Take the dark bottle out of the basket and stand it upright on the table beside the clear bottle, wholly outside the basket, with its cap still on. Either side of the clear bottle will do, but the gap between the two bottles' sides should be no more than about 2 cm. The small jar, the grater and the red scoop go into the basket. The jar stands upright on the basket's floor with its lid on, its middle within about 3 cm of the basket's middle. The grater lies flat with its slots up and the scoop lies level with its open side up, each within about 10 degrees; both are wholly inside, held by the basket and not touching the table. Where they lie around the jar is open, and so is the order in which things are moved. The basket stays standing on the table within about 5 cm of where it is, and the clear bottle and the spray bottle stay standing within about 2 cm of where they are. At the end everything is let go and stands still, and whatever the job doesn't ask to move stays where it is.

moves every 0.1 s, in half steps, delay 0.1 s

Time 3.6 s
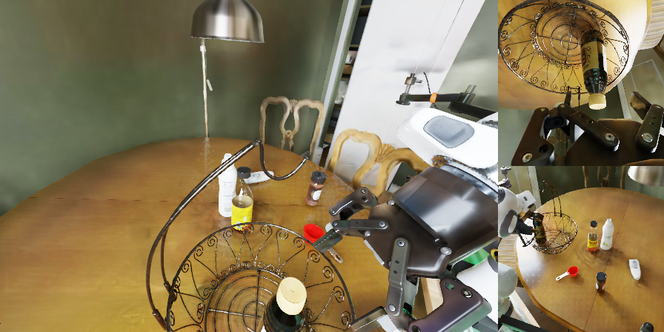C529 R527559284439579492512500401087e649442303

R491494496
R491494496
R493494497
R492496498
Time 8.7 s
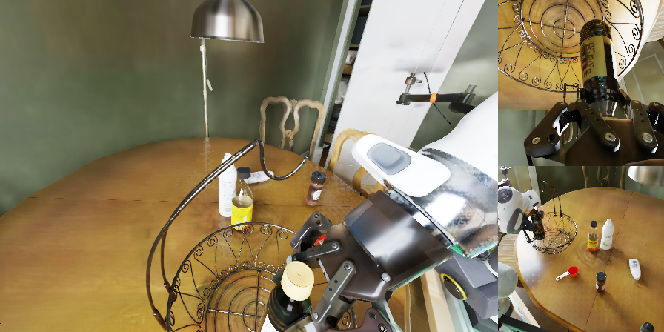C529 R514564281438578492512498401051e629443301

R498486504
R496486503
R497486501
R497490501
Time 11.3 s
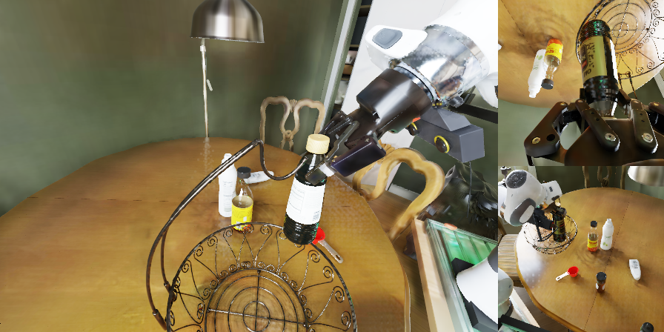C529 R527541324442581508486500401051e668447297

R484496599499528502490
R478508596499528502490
R473518598498526504490
R464530594500526504490
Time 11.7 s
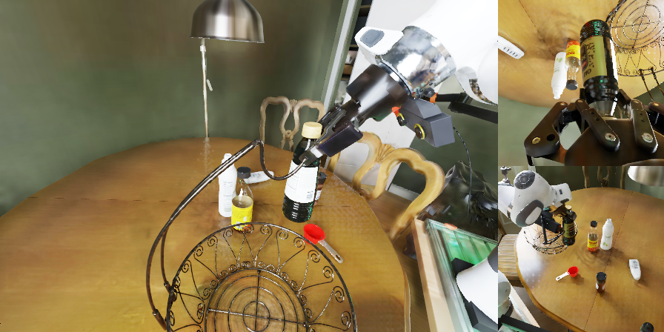C529 R529541338444581516474501403051e664446295

R460542592499524506490
R457556586499522506490
R453566579501520507490
R451574574499518506490
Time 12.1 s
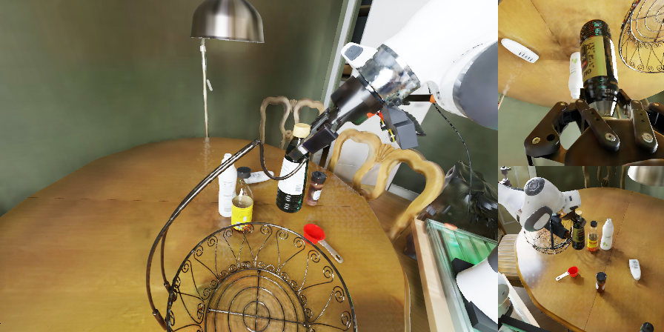C529 R527547351444580523463501407051e652443299

R449578569499518506490
R447584563500516504490
R446586561500514504490
R452564544499512506490
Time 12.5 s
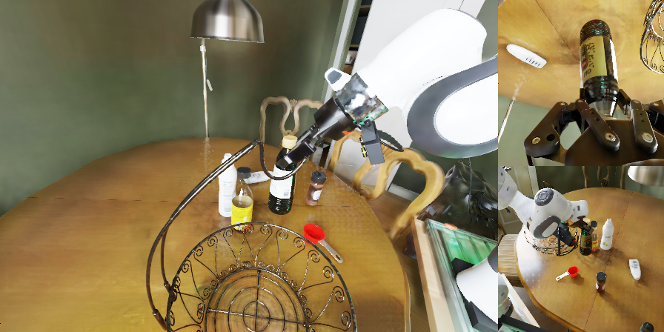C529 R524557358446580526458501409051e639442305

R454562536499510506490
R458556533499508506490
R463548531501508507490
R466546530501506507490
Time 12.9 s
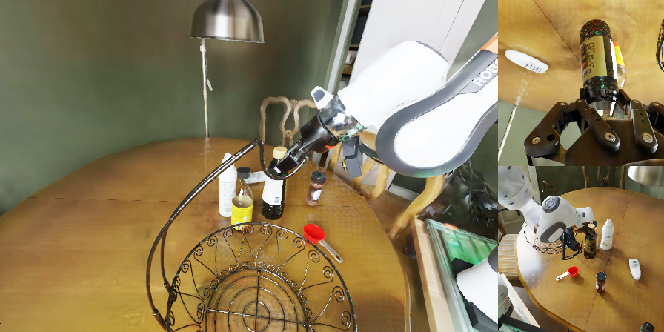C529 R520566363447580528454501411051e625444312

R469542527501506507490
R471536524499506506490
R474532521500506504490
R476522517500504504490
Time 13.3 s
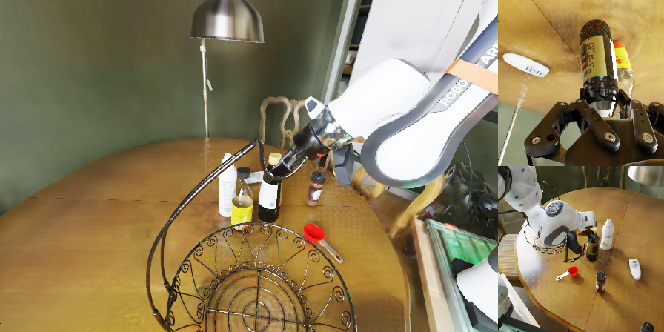C529 R519571365447580529453501412051e619446315

R477520516501504507490
R479518516501504507490
R480522515501504507490
R480524515500504504490
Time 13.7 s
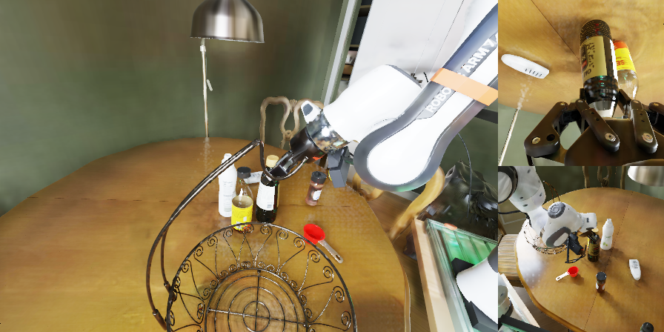C529 R518573366447580530452501412051e615447317

R482520514500504504490
R483514512501504507490
R484508510501504507490
R487506509501502507490
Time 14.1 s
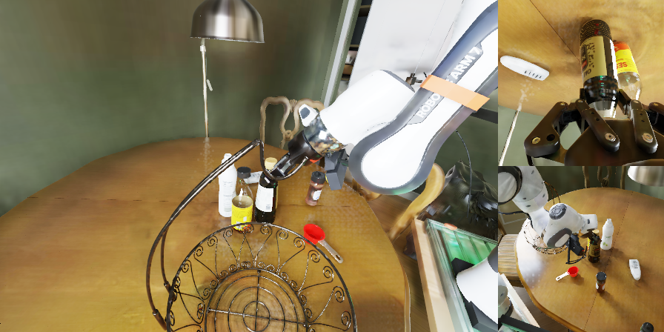C529 R517575367448580530452501413051e613448318

R487506509500502504490
R488504507499502506490
R488506507
R491506505
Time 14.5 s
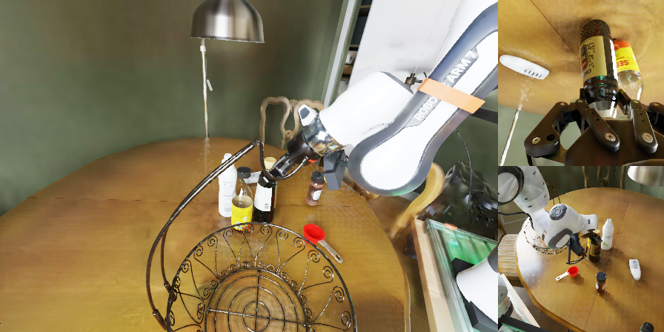C529 R516575368446579530451500413051e612448319

R495506502
hold
hold
hold
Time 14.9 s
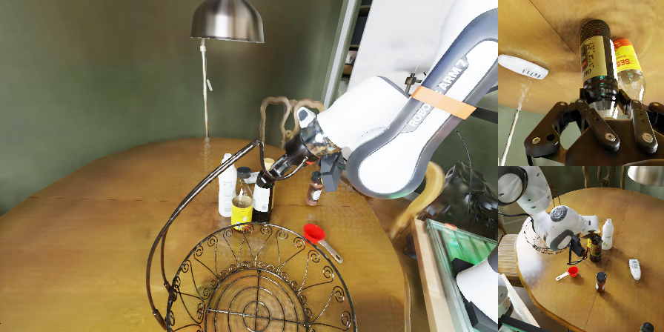C529 R515576368446578530451499413051e610449320

R503498499
R503498499
R503498499501500498514
R503498499501500498513
R503498499501500498513
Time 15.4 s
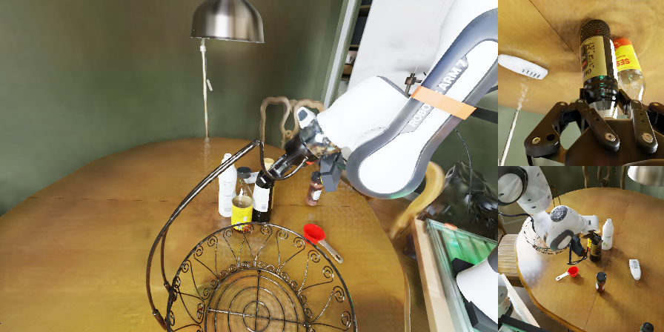C529 R514576368445578530451499413057e610449320

R505500498501500498506
R512508494
R512512493
R512512493
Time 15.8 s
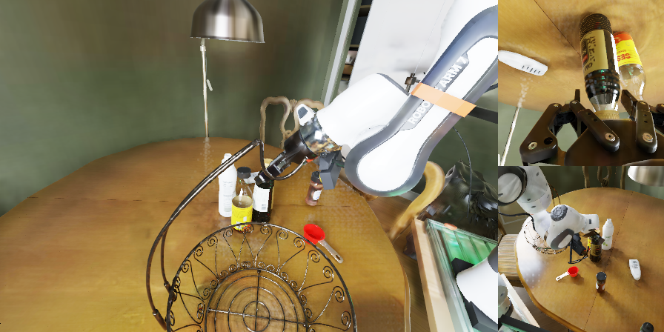C529 R514575369445577531450499413064e611449320

R512512494
R509508495
R507506499
R503502499
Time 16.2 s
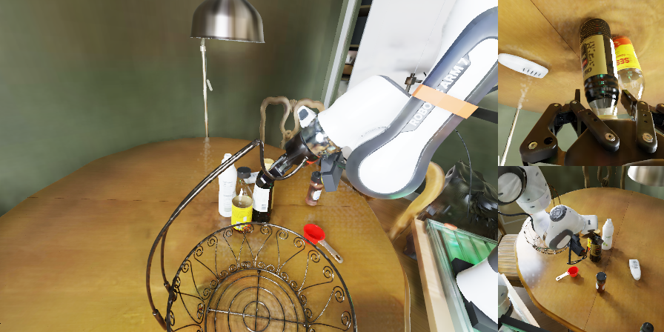C529 R515576368445578531451500413064e611449319

R515482501
R529464499
R546442502499500497500
R556424503
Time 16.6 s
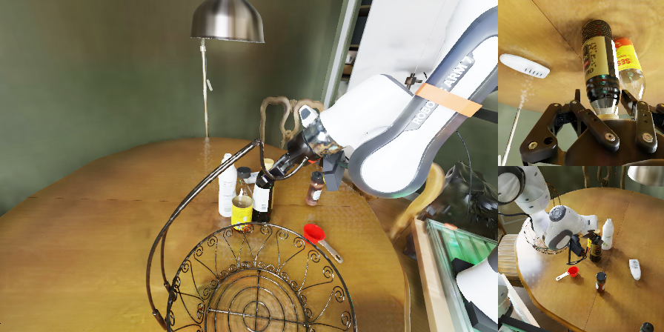C529 R517575368446578531450500413064e613448318

R561414512497498492500
R564410520498496490500
R557414538495494487516
R550420553496492485516
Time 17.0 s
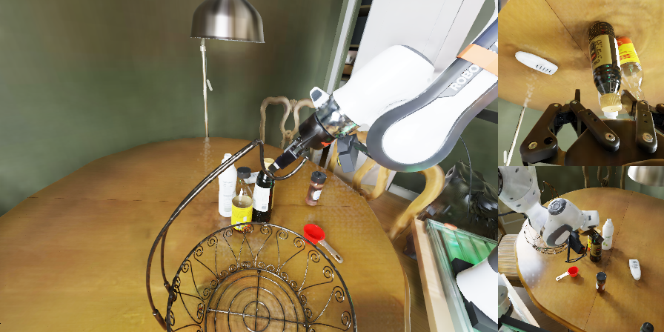C529 R523564371449580530451501413065e627444313

R531438566494490480513
R511454574495486478500
R488474585496480476500
R475492594497476474500
